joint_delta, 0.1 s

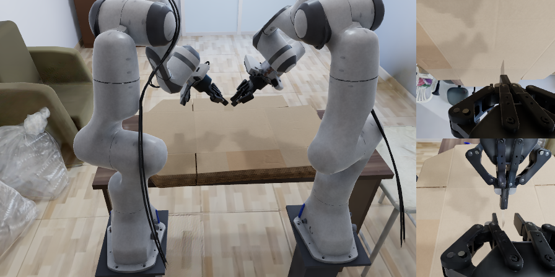R joints 35 11 -24 -129 65 125 53, 513 -62 188, 0 71 -71, 100 0 0, 34. L joints -18 13 -3 -125 -66 134 118, 513 -24 183, 0 -70 -71, 100 0 0, 1. Camera -691 105 895, 80 -4 -60, -5 -100 0

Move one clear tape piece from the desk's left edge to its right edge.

R500503501505504497496499 L500499500500500500500499
